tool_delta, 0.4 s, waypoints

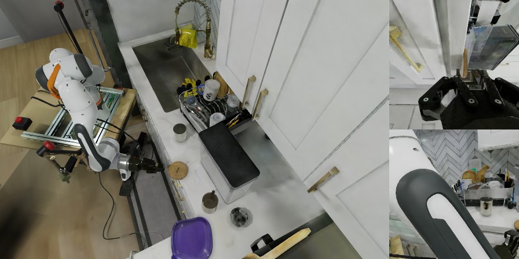R -172 1086 502, 99 0 -16, 0 -100 0, 37. Camera 1092, 0 83 56, 100 1 0

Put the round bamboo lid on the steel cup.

R501501534500500500499
